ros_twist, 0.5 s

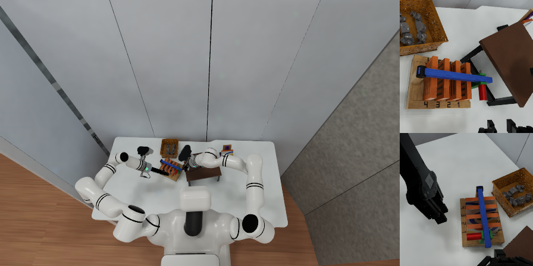R 392 92 187, 22 45 -87, 89 -45 0, 0. L 344 202 169, 12 -57 -82, -34 -79 50, 23. Camera -158 -34 1384, 55 3 -83, 4 -100 -1

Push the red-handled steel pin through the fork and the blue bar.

finished: true
